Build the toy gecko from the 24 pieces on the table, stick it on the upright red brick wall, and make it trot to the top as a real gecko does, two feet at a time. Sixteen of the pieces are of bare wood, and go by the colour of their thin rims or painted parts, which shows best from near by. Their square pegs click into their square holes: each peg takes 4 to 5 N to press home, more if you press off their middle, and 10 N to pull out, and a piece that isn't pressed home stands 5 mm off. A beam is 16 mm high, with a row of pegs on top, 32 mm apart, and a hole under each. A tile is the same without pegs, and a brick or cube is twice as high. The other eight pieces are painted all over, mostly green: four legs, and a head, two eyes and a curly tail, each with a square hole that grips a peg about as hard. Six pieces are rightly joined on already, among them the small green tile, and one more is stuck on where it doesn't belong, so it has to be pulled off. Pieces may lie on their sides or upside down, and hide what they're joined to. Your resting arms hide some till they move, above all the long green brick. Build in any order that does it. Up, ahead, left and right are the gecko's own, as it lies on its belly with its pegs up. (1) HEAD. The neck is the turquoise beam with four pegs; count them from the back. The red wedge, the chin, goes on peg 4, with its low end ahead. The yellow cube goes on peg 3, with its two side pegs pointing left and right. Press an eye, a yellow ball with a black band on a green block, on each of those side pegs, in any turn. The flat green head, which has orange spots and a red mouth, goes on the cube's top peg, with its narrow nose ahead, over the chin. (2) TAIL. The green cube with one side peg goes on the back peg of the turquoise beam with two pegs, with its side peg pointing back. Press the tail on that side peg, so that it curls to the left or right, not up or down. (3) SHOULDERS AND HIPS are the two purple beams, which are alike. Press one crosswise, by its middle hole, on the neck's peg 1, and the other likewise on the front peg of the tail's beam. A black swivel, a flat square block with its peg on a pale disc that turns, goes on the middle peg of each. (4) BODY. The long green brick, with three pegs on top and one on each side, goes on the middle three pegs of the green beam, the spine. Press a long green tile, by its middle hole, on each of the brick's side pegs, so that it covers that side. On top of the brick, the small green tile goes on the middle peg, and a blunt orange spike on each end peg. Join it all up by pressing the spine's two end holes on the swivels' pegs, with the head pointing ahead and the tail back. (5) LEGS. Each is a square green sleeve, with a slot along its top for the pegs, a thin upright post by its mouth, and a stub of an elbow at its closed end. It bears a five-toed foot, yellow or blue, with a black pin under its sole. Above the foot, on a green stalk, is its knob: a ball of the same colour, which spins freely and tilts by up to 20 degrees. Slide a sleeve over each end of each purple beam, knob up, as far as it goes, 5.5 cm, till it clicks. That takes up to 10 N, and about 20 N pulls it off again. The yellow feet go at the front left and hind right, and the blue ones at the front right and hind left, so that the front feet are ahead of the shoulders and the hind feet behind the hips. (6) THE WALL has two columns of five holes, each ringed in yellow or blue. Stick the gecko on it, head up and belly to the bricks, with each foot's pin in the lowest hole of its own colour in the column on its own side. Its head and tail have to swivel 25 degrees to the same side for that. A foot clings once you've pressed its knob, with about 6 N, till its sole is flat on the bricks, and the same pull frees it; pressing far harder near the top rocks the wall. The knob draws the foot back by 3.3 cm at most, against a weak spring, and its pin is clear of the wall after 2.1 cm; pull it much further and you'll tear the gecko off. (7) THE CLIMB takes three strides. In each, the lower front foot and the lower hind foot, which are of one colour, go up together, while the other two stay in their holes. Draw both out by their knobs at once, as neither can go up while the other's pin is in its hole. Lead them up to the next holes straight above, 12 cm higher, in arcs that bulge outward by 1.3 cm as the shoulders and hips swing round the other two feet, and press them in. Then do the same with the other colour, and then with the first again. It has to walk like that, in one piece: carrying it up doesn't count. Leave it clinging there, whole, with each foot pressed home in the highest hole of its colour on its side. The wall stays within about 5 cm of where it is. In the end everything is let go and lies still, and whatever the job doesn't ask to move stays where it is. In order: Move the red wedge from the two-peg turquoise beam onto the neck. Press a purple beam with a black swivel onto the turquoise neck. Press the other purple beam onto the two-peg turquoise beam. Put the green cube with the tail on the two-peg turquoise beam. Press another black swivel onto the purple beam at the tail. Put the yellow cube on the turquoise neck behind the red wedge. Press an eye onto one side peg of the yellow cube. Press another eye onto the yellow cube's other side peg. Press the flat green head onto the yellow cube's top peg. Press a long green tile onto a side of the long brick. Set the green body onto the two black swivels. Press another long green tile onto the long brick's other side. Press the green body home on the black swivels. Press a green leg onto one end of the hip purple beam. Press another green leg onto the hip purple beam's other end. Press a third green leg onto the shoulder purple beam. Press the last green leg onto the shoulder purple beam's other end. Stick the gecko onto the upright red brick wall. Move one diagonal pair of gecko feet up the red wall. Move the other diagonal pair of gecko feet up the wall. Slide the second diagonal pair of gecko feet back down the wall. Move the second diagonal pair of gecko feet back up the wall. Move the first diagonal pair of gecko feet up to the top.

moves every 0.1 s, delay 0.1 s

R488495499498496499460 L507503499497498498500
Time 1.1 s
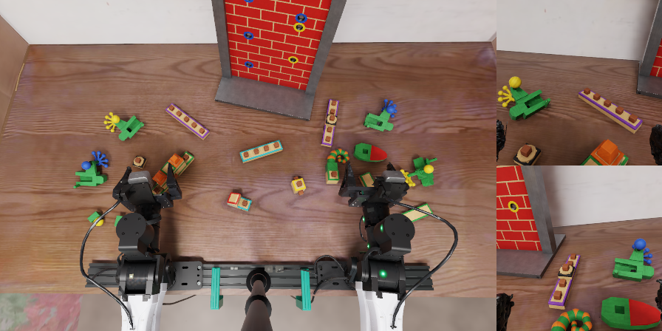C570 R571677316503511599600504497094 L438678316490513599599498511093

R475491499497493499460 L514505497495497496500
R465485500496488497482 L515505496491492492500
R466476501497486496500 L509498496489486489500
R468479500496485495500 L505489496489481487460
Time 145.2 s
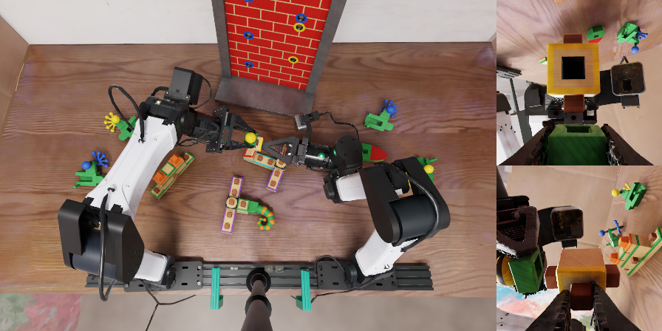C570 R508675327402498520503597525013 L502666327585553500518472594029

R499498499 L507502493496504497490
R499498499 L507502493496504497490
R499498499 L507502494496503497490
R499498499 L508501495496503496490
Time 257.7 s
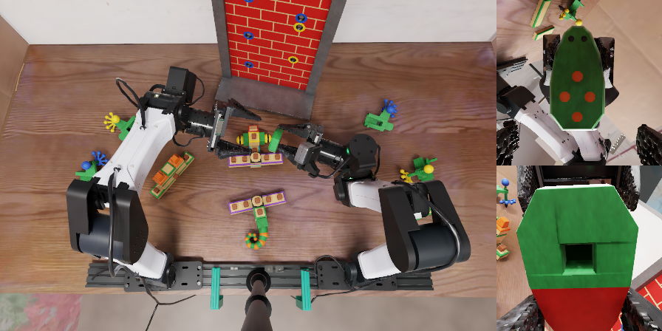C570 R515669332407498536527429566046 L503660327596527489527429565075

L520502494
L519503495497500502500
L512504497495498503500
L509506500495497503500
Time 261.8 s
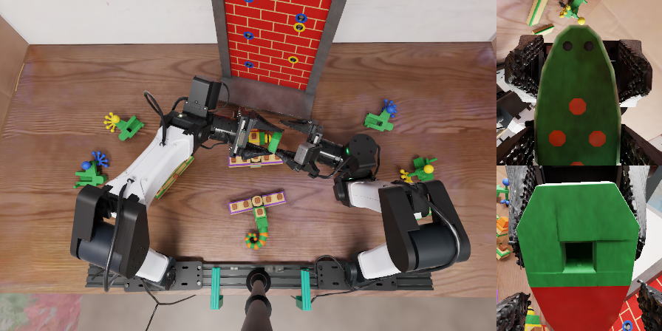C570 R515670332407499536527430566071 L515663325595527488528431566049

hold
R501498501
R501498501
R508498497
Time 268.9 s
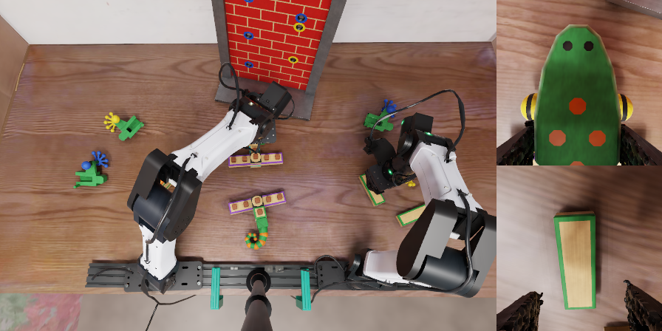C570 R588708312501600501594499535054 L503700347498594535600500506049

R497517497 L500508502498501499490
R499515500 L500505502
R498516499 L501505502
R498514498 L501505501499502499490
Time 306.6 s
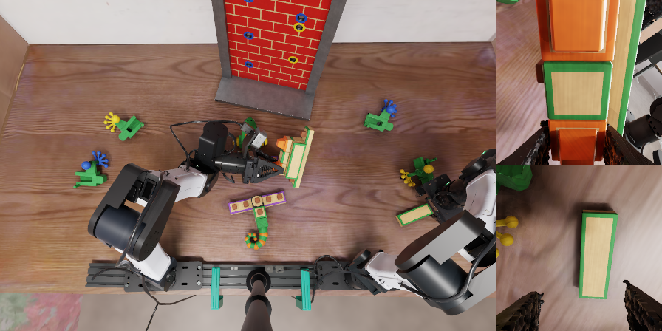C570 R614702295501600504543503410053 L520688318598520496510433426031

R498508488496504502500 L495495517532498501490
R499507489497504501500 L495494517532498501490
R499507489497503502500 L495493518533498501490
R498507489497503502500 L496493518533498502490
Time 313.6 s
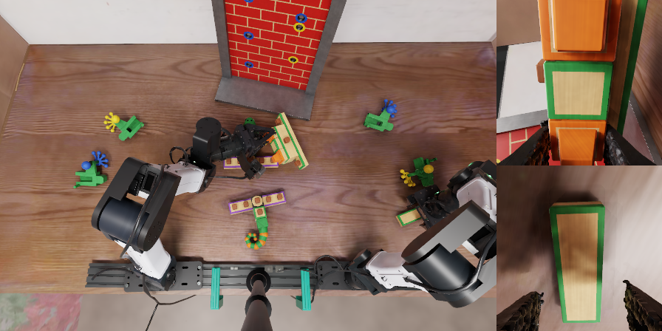C570 R613713291499600500537500407054 L514688342590522539476597500031

R502507502
R502507502
R502507502
R501508502
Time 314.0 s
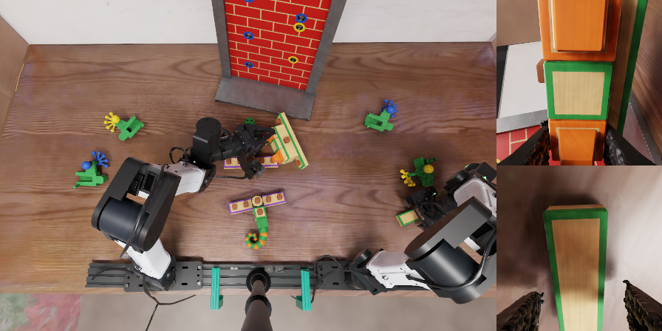C570 R613716291499600499537500407054 L514688342590522539476597499031

R501507502
R501504502
R501501502
R502500502
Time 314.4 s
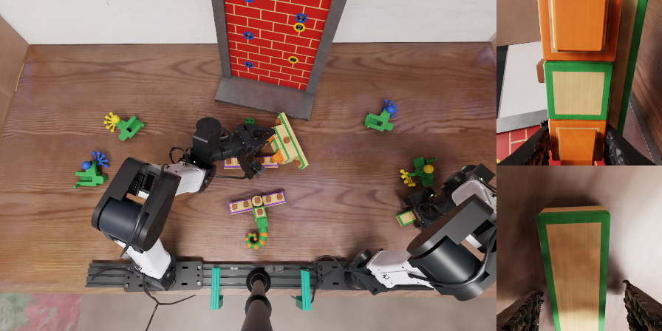C570 R613718291499600499537500407054 L514688342590522539476597499031

R502500503
R502500503
R502500503
R502500503
R502500503
R501500502
hold
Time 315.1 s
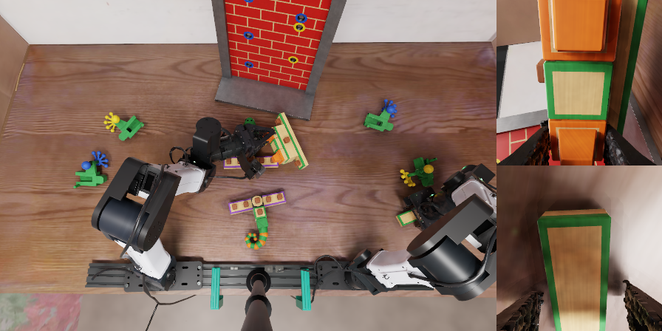C570 R613718291499600500536500407054 L514688342590522539476597499031

hold
hold
R500499501500500500468
R500499501500500500468
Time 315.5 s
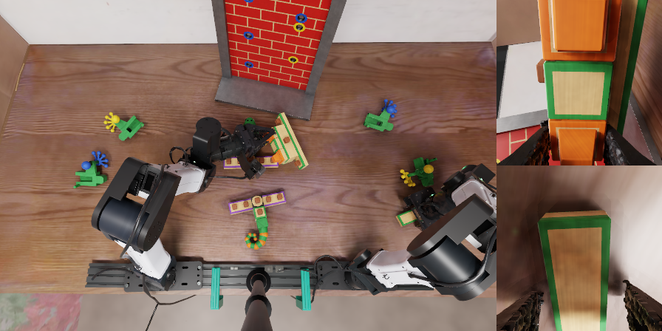C570 R613718291499600500536500407037 L514688342590522539476597499031

R500500501500500500485
R500500501500500500491
R500499501500500500491
R500499501500500500491
R501499501
hold
R500482501
R499464501
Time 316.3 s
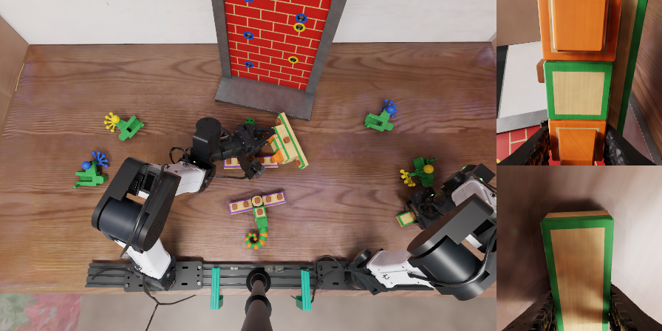C570 R612718291498600499536499407031 L514688342590522539476597499031

R494455509503492499490
R495452521508485496490
R483456526509478497490
R473460528509474499490
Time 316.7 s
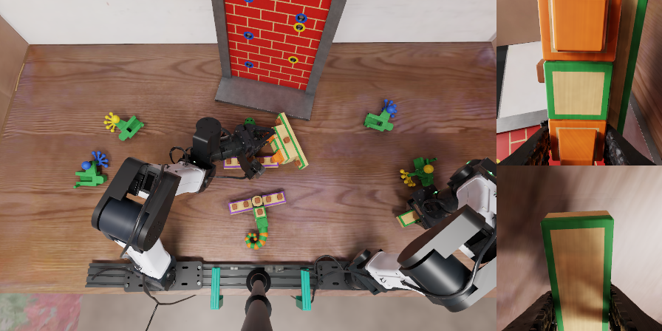C570 R607706291495600496544499410031 L514688342590522539476597499031

R470463529509474500490
R469465530509476501490
R474470526509480501490
R472471526509481501490
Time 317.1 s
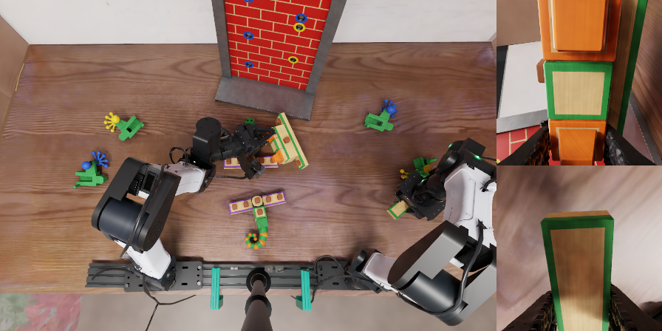C570 R597699296494600498563502422031 L514688342590522539476597499031

R469471526509481501490
R469471526509482501490
R468471526509482502490
R466471525508482502490
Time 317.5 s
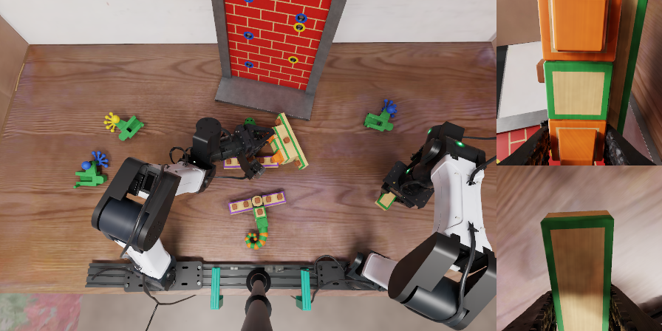C570 R588694302492600499576505436031 L514688341589523539476597499031

R465471525508483502490
R464472525508483503490
R463473524508484504490
R463475523507485504490
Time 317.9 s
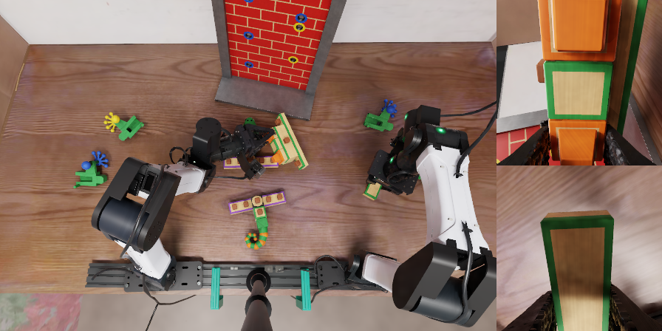C570 R577688308491600502588509453031 L514688341589523539476597499031

R462476523506484504490
R460477523505483504490
R462478521505484505490
R461478521505484505490
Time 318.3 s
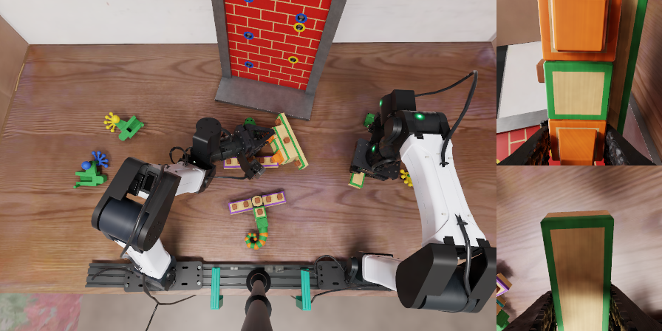C570 R565683314489599503595512470031 L514688341589523539476597499031

R459478521505483505490
R461479520505483505490
R460480519505482505490
R459480520505480505490
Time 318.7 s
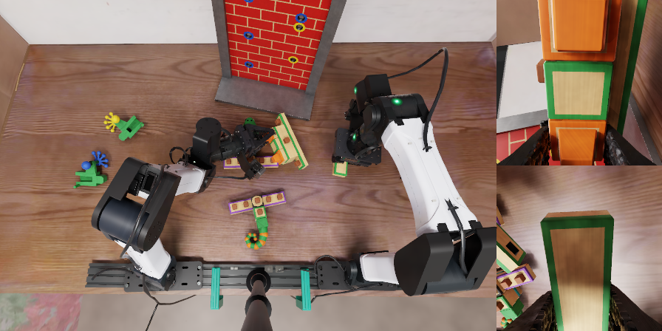C570 R553678320485599503598515487031 L514688341589523539476597499031

R463481517505481505490
R462483518505480505490
R459483518505478505490
R465485515504481505490
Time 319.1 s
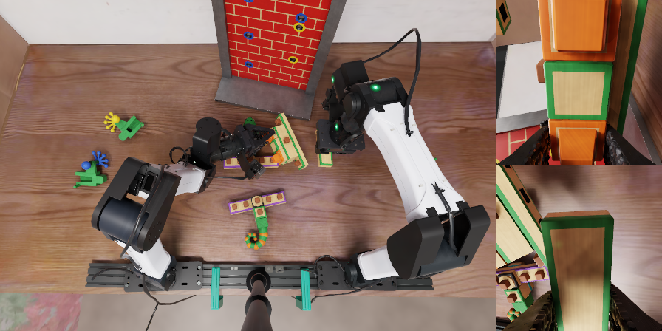C570 R543676325483599502599517503031 L514688341589523539476597499031

R466488514504479506490
R468489514505479506490
R470490511505480505490
R475495508504483505490
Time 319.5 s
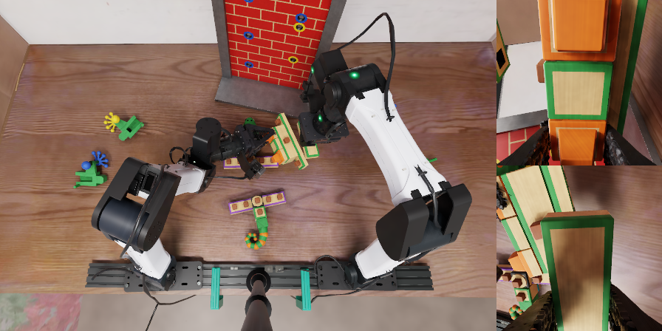C570 R534675330480598501595519523031 L514688341589523539476597499031

R479498508504486505490
R480500509504488505490
R482499508503489504490
R484499505503492504490
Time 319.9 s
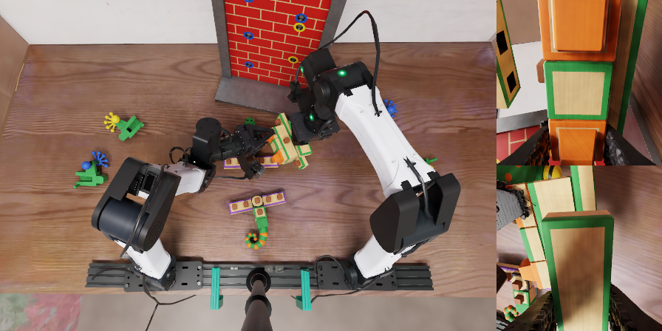C570 R530678332479598499592520532031 L514688341589523539476597499031

R486498505503494504490
R487498504503495504490
R488501502501496503490
R488504501501496503490
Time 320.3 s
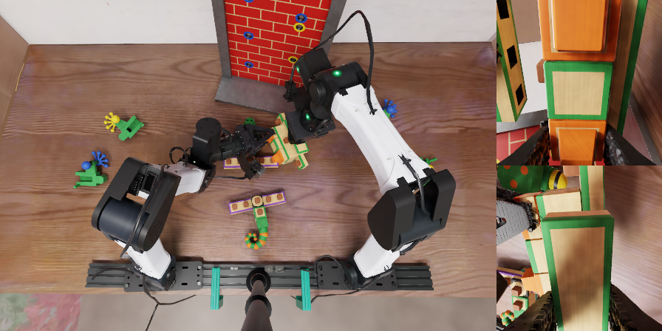C570 R528679334478598502592520535031 L514688341589523539476597499031

R490504499500496503490
R492502497499496503490
R492500497499496503490
R492500497499496503490
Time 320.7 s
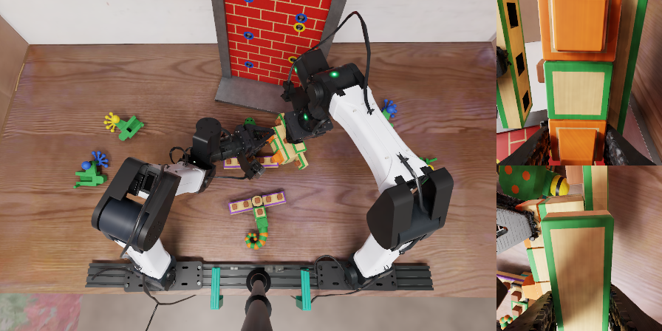C570 R528680334478597502591520535031 L514688341589523539476597499031

R493499497499497502490
R493499497499497502490
R493499497500497502490
R493499497500497502490
R493499497500497502490
R493498497500497502490
R493498497500497502490
R493498497500497502490
R493498497500497502490
R493498497500497502490
R494498498500497502490
R496498499500498502490
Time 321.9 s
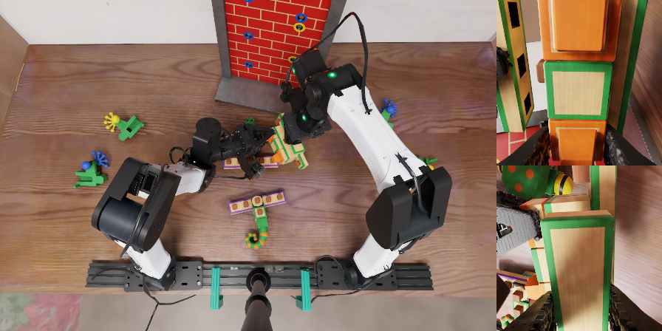C570 R526680334477597501591521537031 L514688341589523539476597499031

R498499499
R498499500
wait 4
R496501500500498501490
R494504500
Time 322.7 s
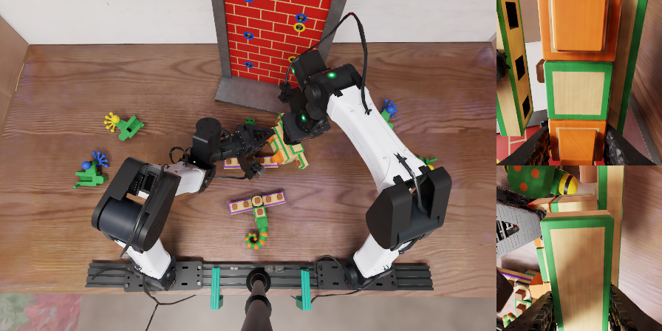C570 R526680334476597501590522537031 L514688341589523539476597499031

R495506500498498500490
R497508500497499499490
R500508500497500499490
R500506500
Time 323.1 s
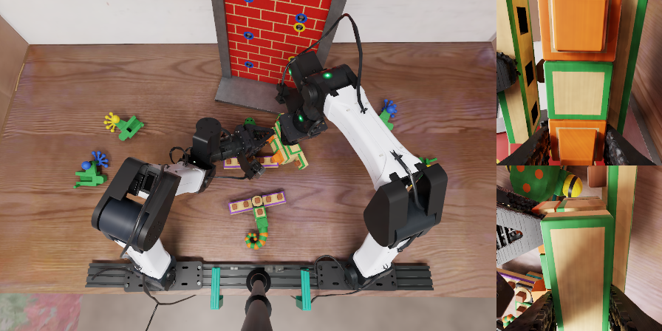C570 R524682334476597500590522539031 L514688341589523539476597499031

R500505500498500499490
R500507500
R500509500497500499490
R500508499497500499490
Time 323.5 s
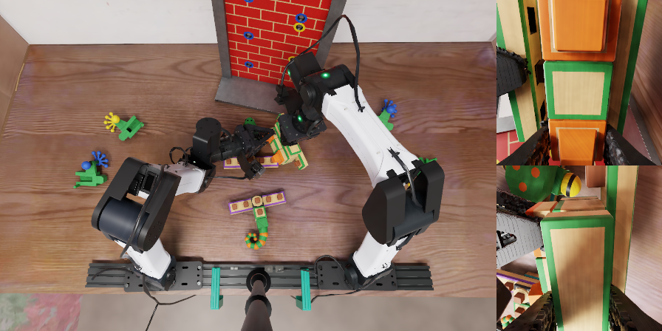C570 R524683334476597498590522538031 L514688341589523539476597499031

R500507500
R500505499
R500502500
R501502500
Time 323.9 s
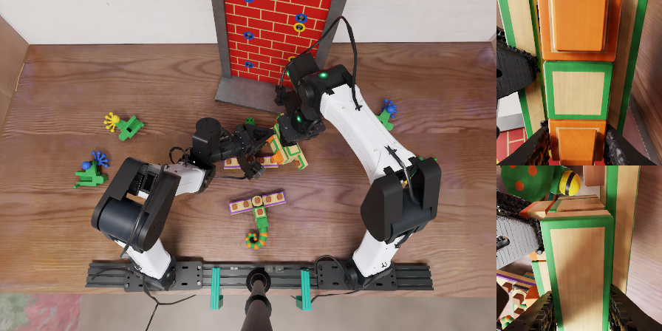C570 R524685334477597497590523538031 L514689341589523539476597499031

R501502500
R501502500
R501502500
hold
R501502500
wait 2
R500502500501500499490
hold
R499502499503501499490
R499503499504501498490
R500505496502501498490 L503488501504502497490
R501506493500501498490 L506476501508504495490
R501509491498501498490 L508465501511505493490
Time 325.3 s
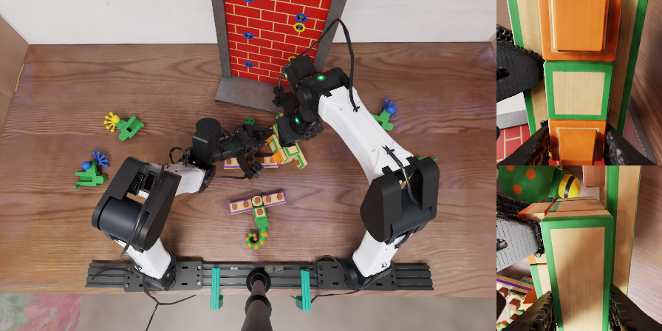C570 R524686335477597499589522539031 L514689342589523540475597498031

R501513489496501497490 L509457501513505491490
R501514489495501497490 L509460501512505492490
R501516488494501497490 L508462500511505493490
R500515490495501497490 L507472500507504495490
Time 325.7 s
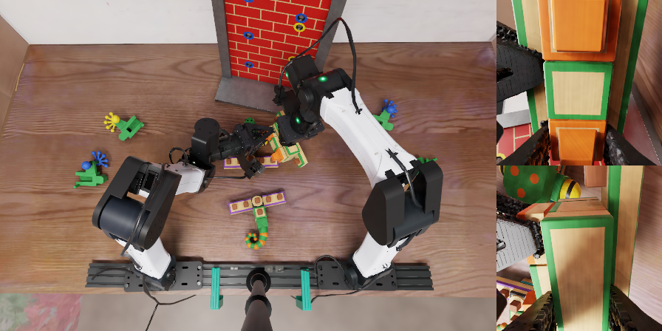C570 R524685335476597501589521540031 L514687342589520540477597501031

R500512491496501497490 L505479500505503496490
R501511492496501497490 L505484500503503497490
R501511492496501498490 L505484500503503497490
R501509493497501498490 L504488499502503498490
R501508493497501498490 L503491499501502499490
R501506494498501498490 L502493499
R501505495 L502495500501501500490
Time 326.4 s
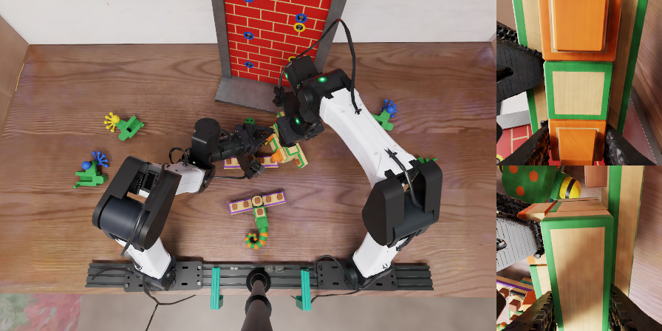C570 R524685335477597501589521540031 L514688342589521540477597500031

R501503496 L501497500500501500490
R501502497499502499490 L501500500499501501490
R501502497 L500501500
R501501497
R501500498
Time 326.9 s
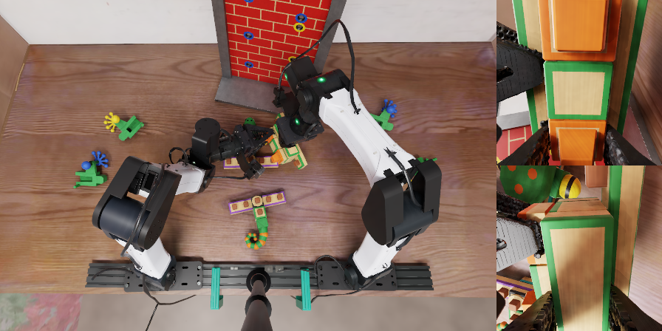C570 R524686334477597500589521539031 L514689342589522539476597499031

R501500498
R501500498
R501500498
L501498500
L501497501
